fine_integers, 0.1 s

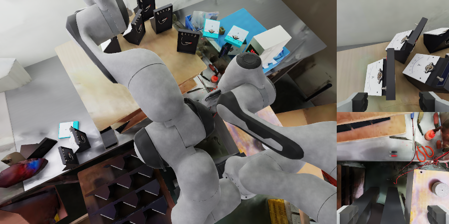R 327 -138 317, 0 -1 -100, 0 -100 1, 78. L 794 165 471, 42 -6 -91, -13 -99 1, 58. Camera 157 209 1014, 30 -15 -94, -45 -89 0
32705,-13753,31717,31343,45,-7,7750,79365,16456,47129,30258,-1978,6734,5833

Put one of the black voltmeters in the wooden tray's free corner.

32704,-13753,31717,31343,45,-8,7800,80800,16534,44496,30282,-1869,6736,5809
